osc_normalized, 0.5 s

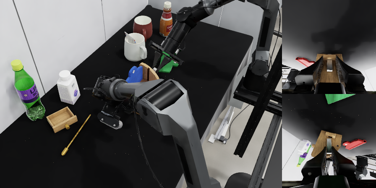R 341 -112 79, 23 66 -71, -96 5 -27, 13. L 360 72 32, 0 -51 -86, 100 -4 2, 36. Camera -2 635 787, 33 -61 -72, -88 -48 0

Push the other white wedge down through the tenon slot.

[0.003, 0.044, -0.073, 0.019, -0.008, 0.000, 1.00, -0.003, -0.001, 0.000, 0.000, 0.000, 0.000, 1.00]
